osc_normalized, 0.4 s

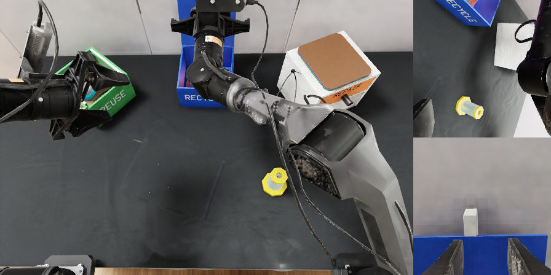R 567 -1 243, 99 -4 -9, -4 -100 0, 31. L 288 171 292, 44 -62 -65, 35 -55 76, 78. Camera -1 -5 718, 44 3 -90, 0 -100 -3

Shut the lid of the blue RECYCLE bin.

[0.043, 0.030, 0.001, 0.001, -0.030, -0.012, 0.36, 0.000, 0.000, 0.000, 0.000, 0.000, 0.000, -0.57]
